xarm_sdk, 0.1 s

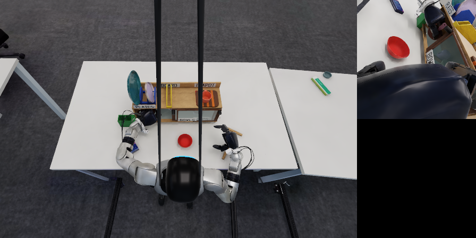R 238 -179 147, 24 91 -34, 76 4 65, 94, tips -24 27 117, -28 136 118, -53 46 56. L 401 195 63, 73 21 -66, 30 -95 3, 83, tips 16 37 124, 20 137 123, 51 52 62. Camera -139 14 1049, 46 0 -89, 4 -100 2
right.set_servo_cartesian([238.2, -179.3, 147.3, 117.8, -42.7, 145.2])
right.set_gripper_position(850)
right.move_thumb(-23.9, 27.5, 117.1)
right.move_index(-27.7, 136.4, 117.6)
right.move_middle(-52.7, 46.4, 55.8)
left.set_servo_cartesian([401.1, 194.8, 63.3, 177.0, -49.0, 20.0])
left.set_gripper_position(747)
left.move_thumb(16.0, 36.9, 123.8)
left.move_index(19.6, 136.7, 122.5)
left.move_middle(50.8, 52.1, 61.8)

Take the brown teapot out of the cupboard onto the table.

right.set_servo_cartesian([238.2, -179.4, 147.2, 117.8, -42.7, 145.2])
left.set_servo_cartesian([400.3, 194.0, 65.5, 177.4, -48.8, 20.0])
left.set_gripper_position(352)
left.move_thumb(15.9, 37.1, 123.8)
